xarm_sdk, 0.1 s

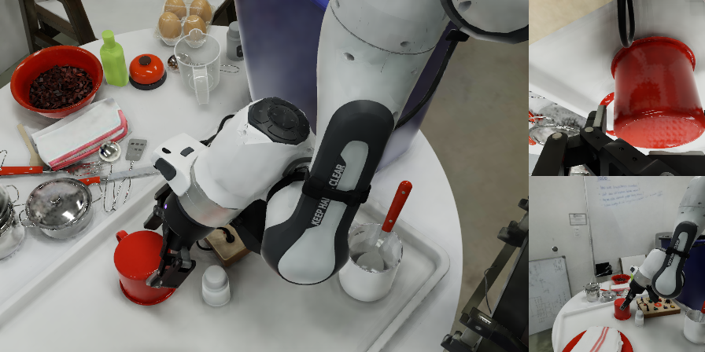R 636 178 69, 43 34 -84, -65 76 -2, 89. Camera 258 466 914, 30 -48 -82, -85 -53 0
arm.set_servo_cartesian([636.3, 178.2, 68.9, -178.6, 33.4, -138.9])
arm.set_gripper_position(850)

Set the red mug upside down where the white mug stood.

arm.set_servo_cartesian([614.3, 164.7, 115.2, -179.2, 32.8, -139.4])
